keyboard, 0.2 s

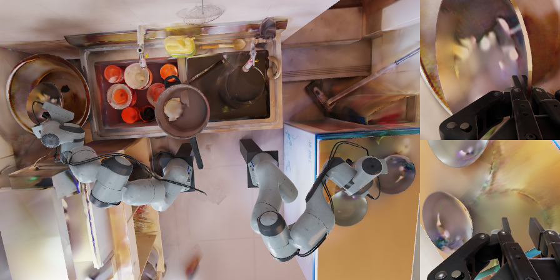R 743 1214 -382, 36 88 -32, -70 48 53, 29. L -855 1371 -112, -42 87 27, 73 50 -48, 6. Camera 1525, 0 98 -18, 100 0 0

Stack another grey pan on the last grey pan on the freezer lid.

R> d19 f23 s30 k2 e11 l2 x1 L> x6
